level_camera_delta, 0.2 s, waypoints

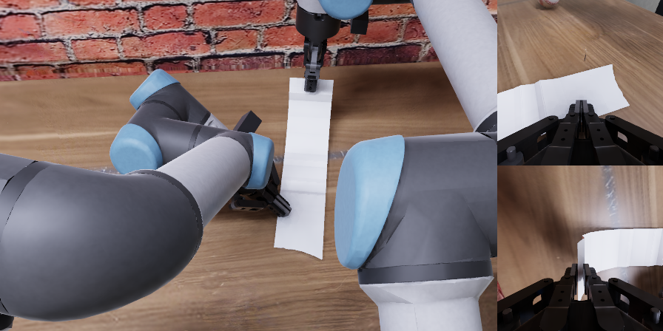R 114 690 775, -2 100 -9, -13 -10 -99, 8. L 52 777 555, 71 61 -34, -44 1 -90, 1. Camera 799, 0 77 64, 100 0 0

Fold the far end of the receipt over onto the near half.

R503507501499500500492 L500500500500500500499
